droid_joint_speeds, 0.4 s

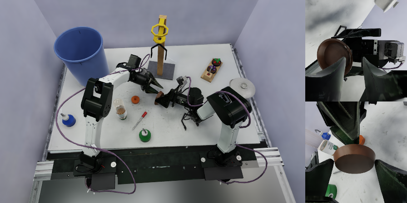R joints 26 109 29 73 -32 38, 321 -31 92, 53 84 -11, 60 -46 -66, 83. L joints -25 127 94 -32 57 -59, 355 -27 116, -13 -85 -51, 44 -51 74, 32. Camera -158 35 957, 47 -2 -88, -5 -100 0

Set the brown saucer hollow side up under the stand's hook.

[0.00, 0.00, 0.00, 0.00, 0.00, 0.00, 0.53, 0.00, 0.00, -0.01, -0.03, -0.01, 0.04, 0.70]
